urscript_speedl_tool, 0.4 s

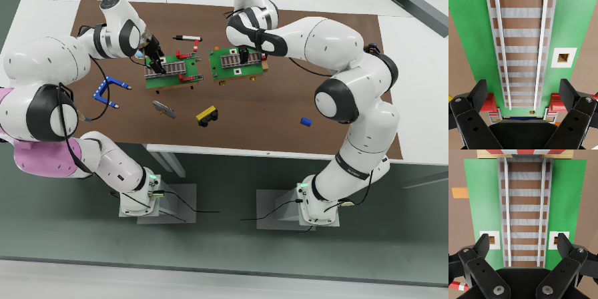R 81 930 731, 0 100 0, 17 0 -99, 87. L -253 923 675, 25 97 4, -16 0 99, 87. Camera 1042, 1 95 30, 100 -1 0

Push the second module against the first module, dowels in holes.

speedl(in_tool([-0.010, 0.003, 0.034, 0.00, 0.00, 0.00]), a=5) # right
rq_move(0) # right
speedl(in_tool([-0.002, -0.003, 0.042, 0.00, 0.00, 0.00]), a=5) # left
rq_move(1) # left
